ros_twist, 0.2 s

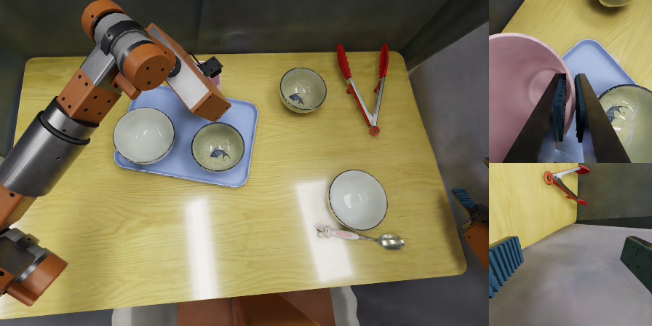R 303 -387 138, 92 0 -39, 39 0 92, 88. L 522 110 120, 25 -37 -89, -82 -57 1, 7. Camera 207 105 629, 30 -9 -95, -8 -99 7

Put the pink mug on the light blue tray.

right_twist: {linear: {x: 0.000, y: 0.000, z: 0.000}, angular: {x: 0.00, y: 0.00, z: 0.00}}
right_gripper: {position: 0.088}
left_twist: {linear: {x: -0.044, y: 0.150, z: -0.072}, angular: {x: 0.05, y: 0.01, z: -0.51}}
left_gripper: {position: 0.000}
